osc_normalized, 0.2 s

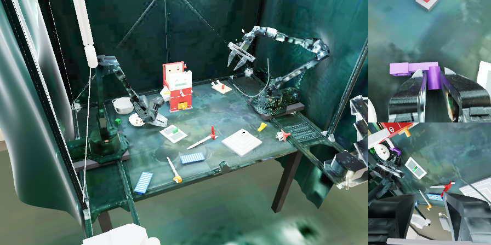R 80 -239 292, -6 59 -80, -49 -72 -50, 33. L 110 162 17, 48 -52 -71, -76 -64 -5, 17. Camera -1021 484 936, 73 -30 -62, -38 -93 0

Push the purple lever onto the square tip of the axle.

[0.000, 0.000, 0.000, 0.000, 0.000, 0.000, -0.19, 0.007, -0.002, -0.002, -0.005, 0.001, 0.011, 1.00]
